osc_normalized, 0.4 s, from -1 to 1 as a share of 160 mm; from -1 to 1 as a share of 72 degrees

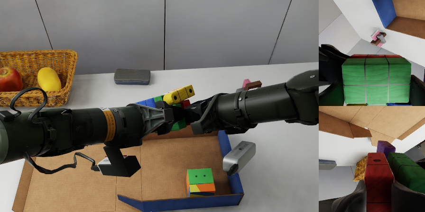R 271 -35 213, 37 71 -60, -68 65 34, 23. L 266 14 216, 46 -75 -47, 39 65 -65, 71. Camera -85 41 652, 66 -3 -75, -5 -100 0

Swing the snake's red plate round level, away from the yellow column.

[-0.047, -0.010, -0.036, 0.000, 0.004, 0.002, 0.83, -0.007, -0.004, -0.008, 0.005, -0.002, -0.005, -0.09]
